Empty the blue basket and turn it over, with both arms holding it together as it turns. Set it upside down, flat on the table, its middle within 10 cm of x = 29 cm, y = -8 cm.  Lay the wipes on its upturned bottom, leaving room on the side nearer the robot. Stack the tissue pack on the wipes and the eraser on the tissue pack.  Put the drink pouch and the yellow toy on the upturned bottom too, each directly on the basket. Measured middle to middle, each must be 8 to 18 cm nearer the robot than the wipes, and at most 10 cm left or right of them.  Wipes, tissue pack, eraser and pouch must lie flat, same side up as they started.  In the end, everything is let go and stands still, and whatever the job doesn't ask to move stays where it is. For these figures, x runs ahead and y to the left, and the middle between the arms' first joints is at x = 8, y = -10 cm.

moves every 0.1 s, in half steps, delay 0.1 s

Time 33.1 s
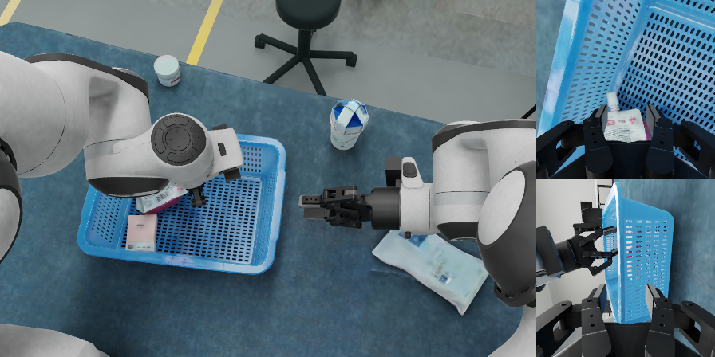C565 R517730343403522510522597496044e572608284 L465738362492596528527529408045e429590291

R505488511505502505500
R505488511505502505500
R505488511505502505500
R505488511503502505500
R505488511503502505500 L502502500510494506500
R505490511503502505500 L506502499519488510500
R502492510503502505500 L508502498531478515494
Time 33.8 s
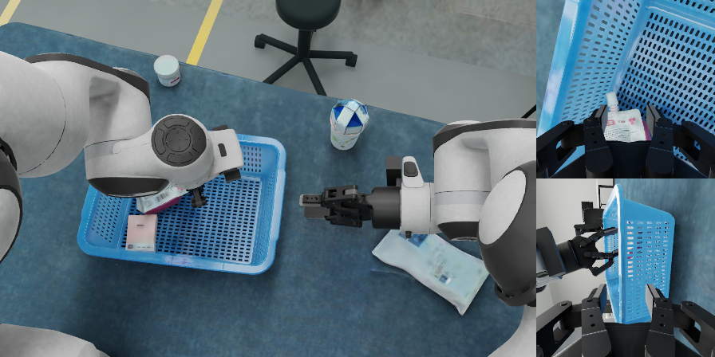C565 R518730343403522510522598496044e572609284 L465738361491595530528531409045e430590291

R502492508503502505500 L513502503540472519494
R502492508 L517498510547468521490
R502492508 L520496515552468520495
R502494508 L520500522554470519494
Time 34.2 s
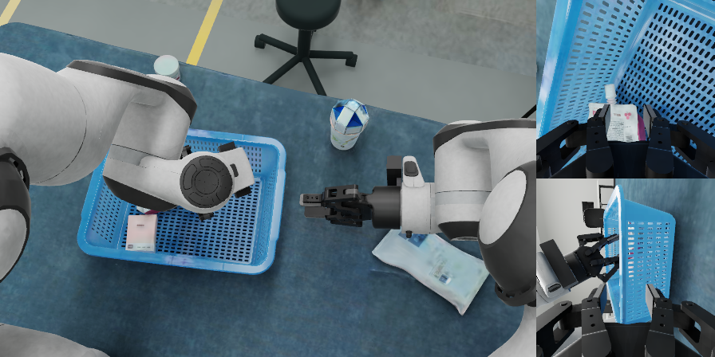C565 R518730344403522510521598497044e572609284 L465739359476587544535550420035e433591291

R502494508 L518508524554474519500
R502496508 L518516529545482515500
R501496506 L516522531536488512500
R501496506 L513524534529494509500
